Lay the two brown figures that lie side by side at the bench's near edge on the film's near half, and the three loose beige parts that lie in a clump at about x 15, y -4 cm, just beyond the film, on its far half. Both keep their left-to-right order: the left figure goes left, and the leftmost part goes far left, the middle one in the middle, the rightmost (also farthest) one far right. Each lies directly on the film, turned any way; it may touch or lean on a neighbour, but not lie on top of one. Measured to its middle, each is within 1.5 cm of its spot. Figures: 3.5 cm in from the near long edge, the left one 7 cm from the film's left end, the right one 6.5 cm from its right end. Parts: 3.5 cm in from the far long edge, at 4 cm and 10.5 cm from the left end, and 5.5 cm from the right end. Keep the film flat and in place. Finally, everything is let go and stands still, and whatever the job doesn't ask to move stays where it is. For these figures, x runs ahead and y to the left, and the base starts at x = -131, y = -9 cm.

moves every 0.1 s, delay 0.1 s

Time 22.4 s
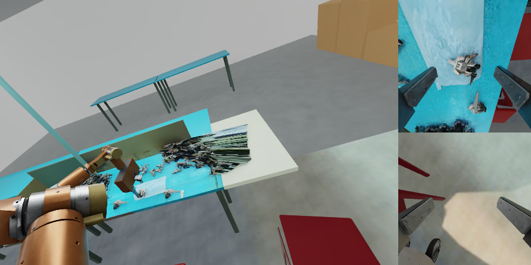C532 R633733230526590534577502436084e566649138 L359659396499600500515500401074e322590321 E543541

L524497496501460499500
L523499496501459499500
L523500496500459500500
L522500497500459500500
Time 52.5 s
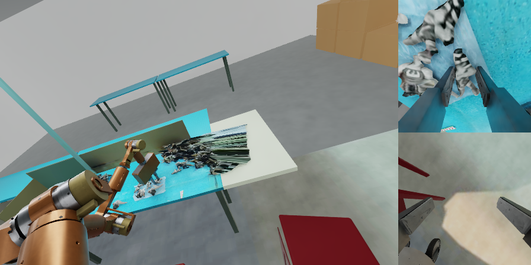C532 R633733230526590534577502436084e566649138 L375671412500600500537500593025e357626334 E543541

hold
hold
L499500499500501500516
L499500500500501500516
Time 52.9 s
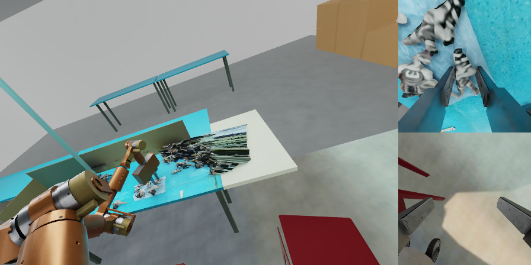C532 R633733230526590534577502436084e566649138 L374671412500600500538500592036e357626334 E543541

hold
hold
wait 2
L500488500
L500477500
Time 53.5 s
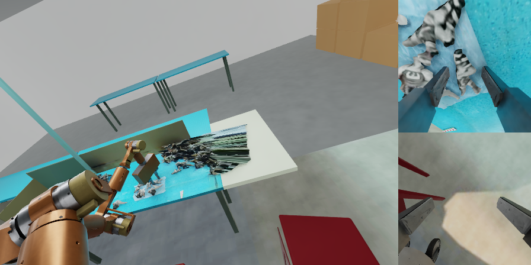C532 R633733230526590534577502436084e566649138 L374670412499600500539500592041e357625335 E543541

L499463497501508502500
L498453494502515504500
L491455481505525507500
L485459468506534508500
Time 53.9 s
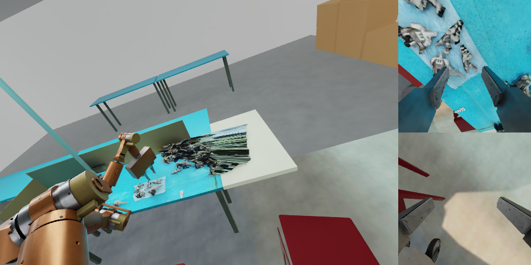C532 R633733230526590534577502436084e566649138 L374651409494600506559498581041e350619334 E543541

L482468462505533507500
L483475462506529506500
L487482469505520504500
L489487478503511503500
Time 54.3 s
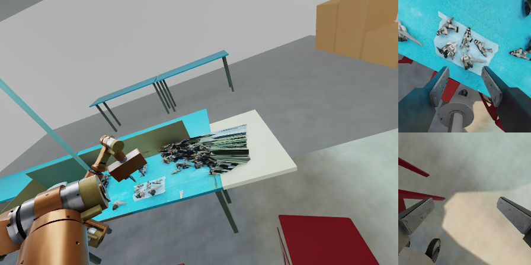C532 R633733230526590534577502436084e566649138 L366640393490598517587500549041e337614322 E543541

L494494489501505501500
L498499497
hold
hold
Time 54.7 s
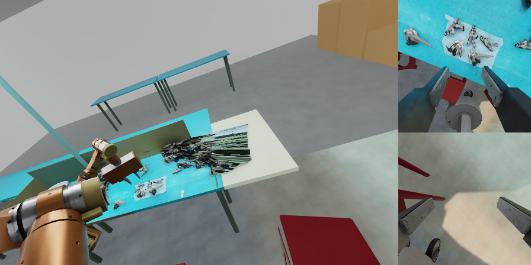C532 R633733230526590534577502436084e566649138 L365638391490598519589500545041e335613318 E543541

hold
hold
hold
hold
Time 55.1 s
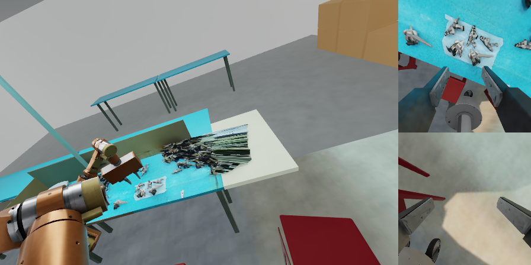C532 R633733230526590534577502436084e566649138 L366638391490598519590500545041e335613318 E543541

hold
hold
hold
hold
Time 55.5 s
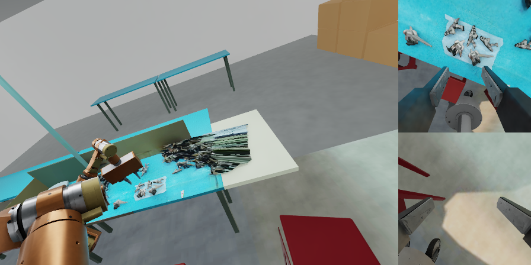C532 R633733230526590534577502436084e566649138 L366638391490598519590500545041e335613318 E543541

hold
hold
hold
hold
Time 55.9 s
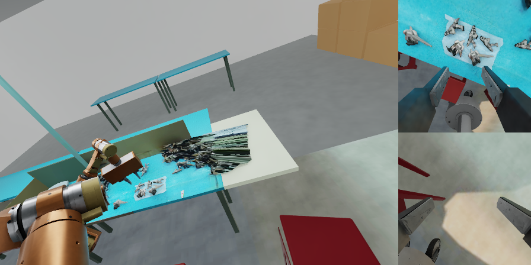C532 R633733230526590534577502436084e566649138 L365638391490598519590500545041e335613318 E543541

done
